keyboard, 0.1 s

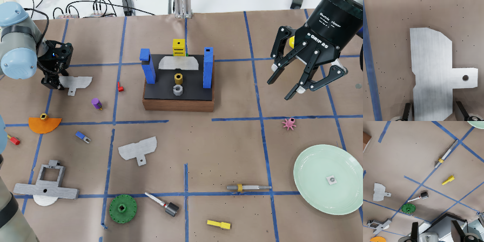R 171 451 279, -42 84 -35, 61 -2 -79, 43. L -468 793 540, 0 100 0, -6 0 -100, 57. Camera 802, -5 91 42, 100 5 0

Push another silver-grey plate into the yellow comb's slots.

L> x20
